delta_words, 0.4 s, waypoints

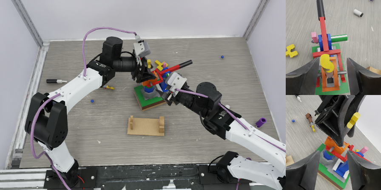R 64 694 453, -76 10 64, 57 -37 73, 47. L 31 731 544, 94 29 19, 20 -1 -98, 47. Camera 959, -1 86 51, 100 1 0

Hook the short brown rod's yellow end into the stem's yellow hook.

R right 41 down 28 away 37 cw 8 tipright 12 open 1 L left 7 up 18 near 2 tipaway 2 cw 11 tipright 9 close 1
